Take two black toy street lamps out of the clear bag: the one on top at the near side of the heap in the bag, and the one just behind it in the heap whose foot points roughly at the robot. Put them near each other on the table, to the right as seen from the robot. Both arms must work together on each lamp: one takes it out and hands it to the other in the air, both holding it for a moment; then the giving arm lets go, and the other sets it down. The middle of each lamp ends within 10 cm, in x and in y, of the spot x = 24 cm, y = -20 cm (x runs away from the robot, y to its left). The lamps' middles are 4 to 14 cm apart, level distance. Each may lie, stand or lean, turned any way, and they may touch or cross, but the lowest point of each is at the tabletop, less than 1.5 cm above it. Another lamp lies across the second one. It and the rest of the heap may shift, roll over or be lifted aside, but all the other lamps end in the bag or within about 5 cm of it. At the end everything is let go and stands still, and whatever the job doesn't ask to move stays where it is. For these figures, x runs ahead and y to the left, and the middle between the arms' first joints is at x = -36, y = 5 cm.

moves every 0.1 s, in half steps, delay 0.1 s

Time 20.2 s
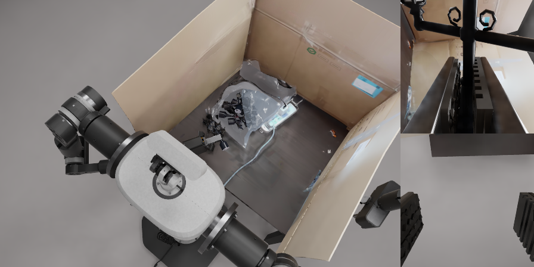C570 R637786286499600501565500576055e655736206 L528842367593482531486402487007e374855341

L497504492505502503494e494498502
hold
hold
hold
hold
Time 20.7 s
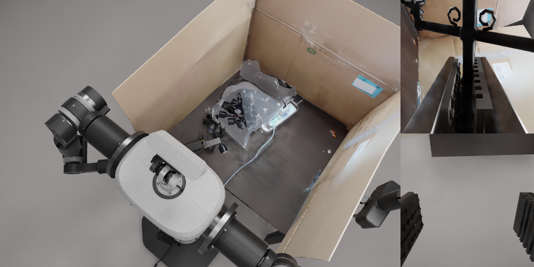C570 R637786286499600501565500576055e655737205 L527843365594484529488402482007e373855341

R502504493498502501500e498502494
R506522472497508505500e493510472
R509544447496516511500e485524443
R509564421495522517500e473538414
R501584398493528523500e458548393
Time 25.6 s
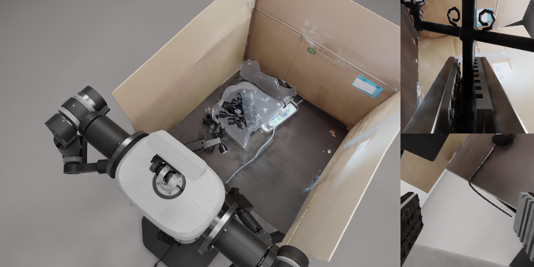C570 R527866322446535577569570517055e509838202 L527843365594484529488402482007e373855341

R532452592502476509500e578570644
R531444585499476506500e580554646
R531438578498476504500e578536644
R528434567498476501500e576520639
R526436556496480498500e570508623
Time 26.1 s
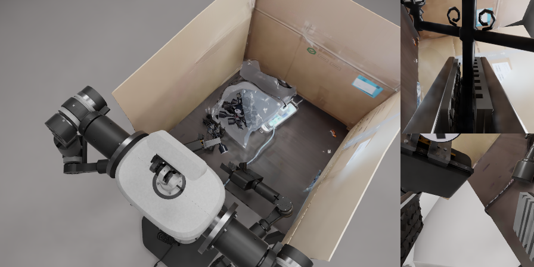C570 R533853343425531559556577530055e530854240 L527843365594484529488402482007e373855341

R523442543496482498500e559498607
R518454532496486498500e543494581
R512472521499492498500e527494547
R505488509e511498520
R501496502
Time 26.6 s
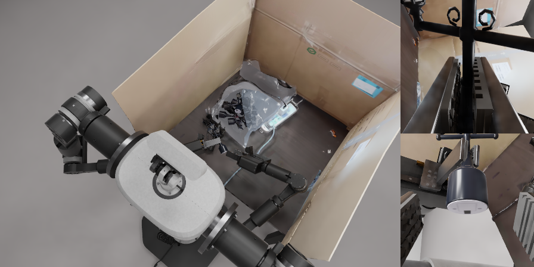C570 R538842351419534548553578534055e542854262 L527843365594484529488402482007e373855341

hold
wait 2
R482508509499500498500e488498501
R451522526499496493500e470492504
R440522527499494493500e467490506
R467506513e481494502
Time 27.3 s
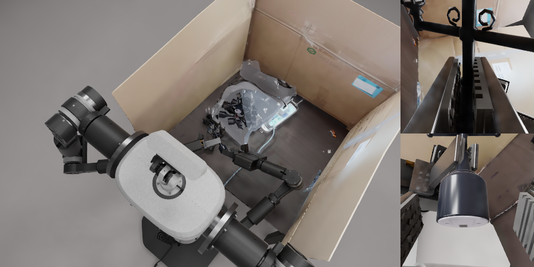C570 R532845355420537547555576534055e539853263 L527843365594484529488402482007e373855341

R491500502
hold
hold
hold
R500500500500500500460
R500500500500500500460
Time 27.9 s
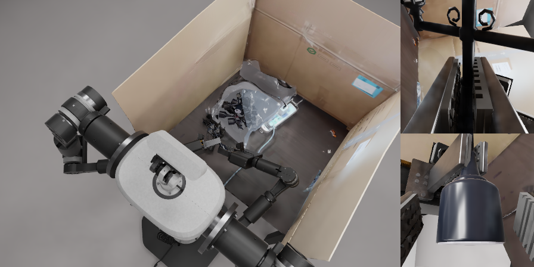C570 R529846356419537546555576535047e537853263 L527843365594484529488402482007e373855341

R500500500500500500461
R500500500500500500467
R500500500500500500467
R500500500500500500467
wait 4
L500500500500500500540
L500500500500500500540
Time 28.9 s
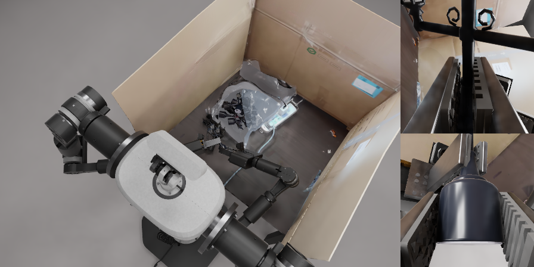C570 R529846356419538546555576535033e537853263 L527843365594484529488402482013e373855341

L500500500500500500527
L500500500500500500507
hold
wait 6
R516510510503506490490e503502495
R564530533507524464490e516510485
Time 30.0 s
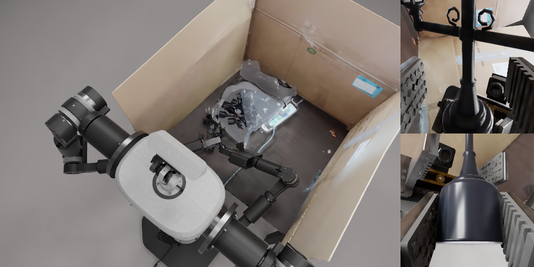C570 R530846357420538547556575534033e538853262 L527843365594484529488402482046e373855341

R628540552512542434490e532516472
R679526549519552414490e543520464
R700490533523550410490e542520459
R675460512522540421490e538516465
R611460502515524448490e526510475
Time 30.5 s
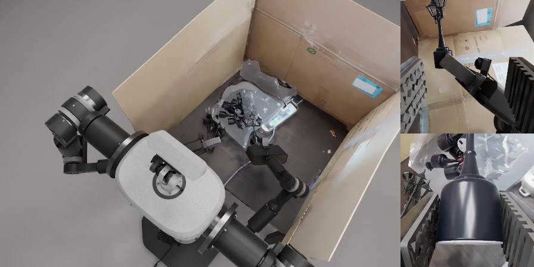C570 R570849368481562576598518509033e545856256 L527843365594484529488402482046e373855341

R539482497507508479490e511504489
R506496498
hold
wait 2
R510504503498506501490e498498504
R535520508495518504490e491496507
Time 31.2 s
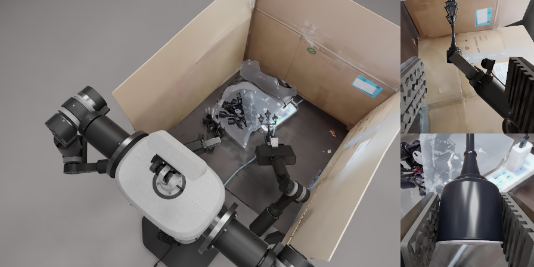C570 R580846368497560580600502502033e547857254 L527843365594484529488402482046e373855341

R566540512493534508490e479494512
R590560511493548511490e467490513
R599574503490556510490e461488515
R602586491489560509490e456484519
R598590482491560505490e455482520
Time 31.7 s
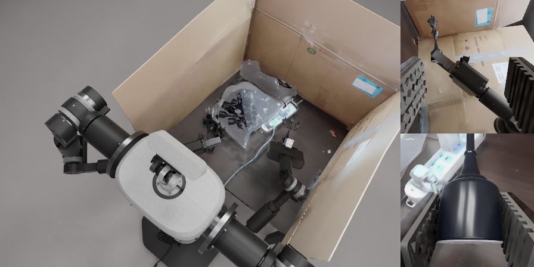C570 R599858369521565573594507467033e542856256 L527843365594484529488402482046e373855341

R581588474491554502490e455480520
R565584469492548499490e455480520
R548572470493540498490e461480518
R530558474495528497490e466482514
R519542482496520495490e473486511
